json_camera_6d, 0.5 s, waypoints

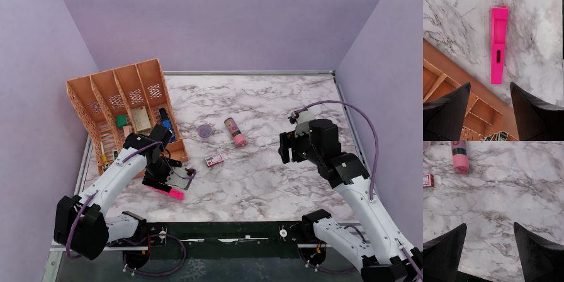R 260 20 860, -26 -32 91, 94 -28 17, 67. L -179 133 911, 22 52 82, -35 83 -43, 56. Camera 961, 2 -48 -88
{"right": {"position": [0.260, 0.020, 0.860], "rotation": [-0.204, -0.905, -0.374, 0.943, -0.285, 0.174], "gripper": 0.067}, "left": {"position": [-0.179, 0.133, 0.911], "rotation": [0.908, 0.194, -0.372, -0.354, 0.830, -0.431], "gripper": 0.056}}

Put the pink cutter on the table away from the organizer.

{"right": {"position": [0.261, 0.021, 0.860], "rotation": [-0.207, -0.905, -0.371, 0.942, -0.286, 0.173], "gripper": 0.067}, "left": {"position": [-0.181, 0.143, 0.907], "rotation": [0.908, 0.189, -0.374, -0.362, 0.805, -0.471], "gripper": 0.057}}
